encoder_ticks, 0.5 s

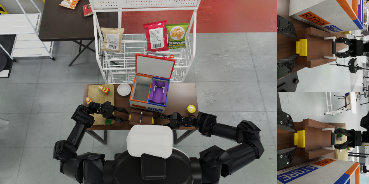R joints -53 -65 102 -105 -40 -11 16, 316 -68 53, 17 85 -50, 98 -19 0, 43. L joints -18 42 -33 -78 12 -11 -76, 354 125 54, -16 -85 -50, -98 19 0, 47. Camera 9 43 1347, 38 0 -93, -3 -100 -1
1446,1313,3212,854,1593,1926,2233,43,1841,2522,1668,1157,2188,1926,1184,47

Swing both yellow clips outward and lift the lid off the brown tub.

1453,1332,3213,870,1594,1921,2225,0,1838,2510,1661,1162,2180,1928,1186,4
